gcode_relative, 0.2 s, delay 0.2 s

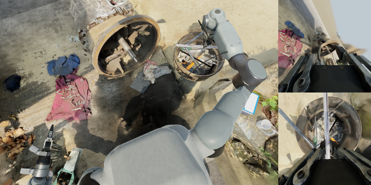R 455 -615 261, -10 -13 -99, -96 29 6, 15. L 307 433 401, 87 -49 -6, -17 -42 89, 46. Camera 133 -4 1343, 18 -7 -98, -38 -92 0

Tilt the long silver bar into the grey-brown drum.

T1 G91 G1 X-1.2 Y7.5 Z6.1 A1.1 B-0.9 C0.3 S0.0
T2 G91 G1 X0.0 Y0.0 Z0.0 A0.0 B0.0 C0.0 S46.1
